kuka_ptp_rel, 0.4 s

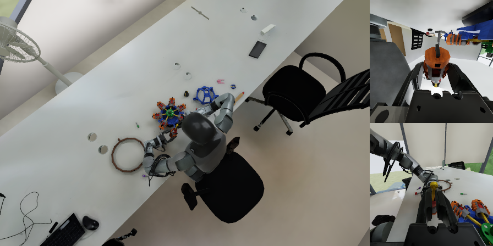R joints -53 -61 87 -14 53 -43 16, 192 21 172, 17 98 8, 98 -16 -9, 5. L joints -55 62 -88 20 112 44 68, 193 55 99, -22 -96 -15, 97 -23 -1, 44. Camera -76 196 1235, 23 -20 -95, -68 -74 -1

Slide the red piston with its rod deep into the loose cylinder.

R: PTP_REL {A1 0.04, A2 1.15, A3 0.09, A4 1.31, A5 -0.14, A6 -0.23, A7 0.01}
R: GRIP(0.0)
L: GRIP(0.0)
